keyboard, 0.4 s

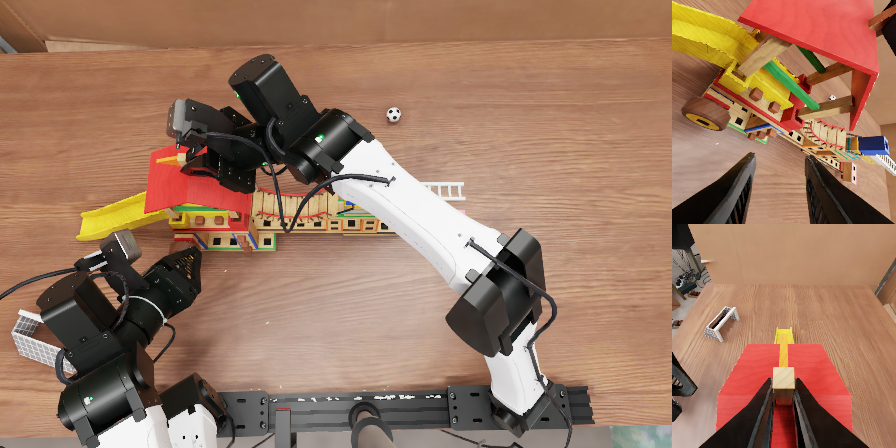R -207 594 302, -88 47 1, -1 -3 100, 11. L -223 665 184, 25 55 80, 73 -65 22, 37. Camera 872, -1 94 34, 100 1 0

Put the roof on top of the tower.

R> a2 f10 w1 k1 l1 x11
